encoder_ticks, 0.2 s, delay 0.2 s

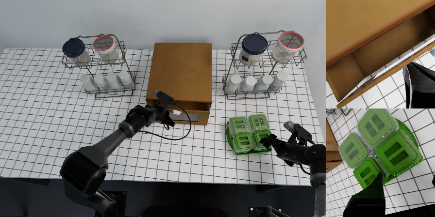R joints -23 71 -38 32 50 -10, 252 -316 119, 38 23 -90, -44 -81 -39, 79. L joints -31 98 -65 -5 32 6, 368 102 115, 43 -25 -87, -51 -86 -1, 0. Camera 1 7 915, 44 12 -89, 10 -99 -9
1791,2856,1611,2416,2617,1934,79,1695,3160,1311,1993,2407,2121,0

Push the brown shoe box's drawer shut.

1645,2905,1707,2582,2688,2067,38,1725,3220,1221,1964,2437,2165,0
